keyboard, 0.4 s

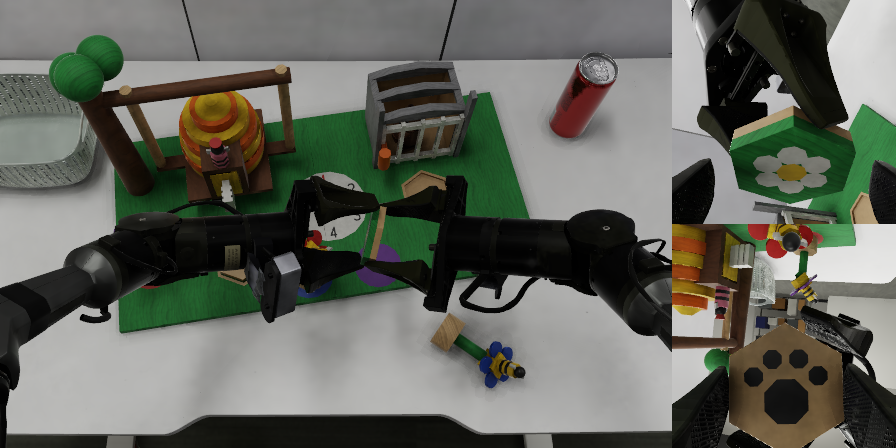R 53 664 282, -88 41 24, -21 11 -97, 59. L 25 663 287, 95 25 19, -16 91 -38, 81. Camera 889, 0 91 41, 100 0 0

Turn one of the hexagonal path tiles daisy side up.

R> x41
